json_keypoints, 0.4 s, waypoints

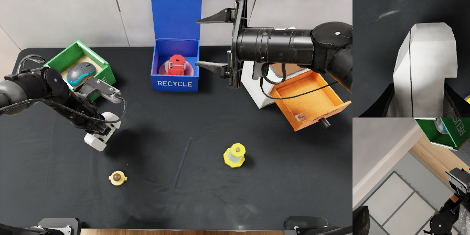R 366 -46 313, 38 86 -33, -71 4 -70, 75. L 286 225 85, 1 -21 -98, -55 -82 17, 31. Camera -1 -5 718, 44 3 -90, 0 -100 -3
{"right": {"points": [320.9, -150.0, 353.4, 399.7, -48.1, 346.5, 332.8, -44.6, 279.9]}, "left": {"points": [285.4, 250.3, 202.4, 272.3, 204.7, 89.4, 300.4, 246.0, 80.8]}}

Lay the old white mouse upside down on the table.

{"right": {"points": [321.0, -149.9, 353.4, 399.9, -48.1, 346.6, 332.8, -44.6, 279.9]}, "left": {"points": [308.3, 249.5, 190.7, 310.5, 169.5, 99.2, 319.8, 202.1, 79.3]}}
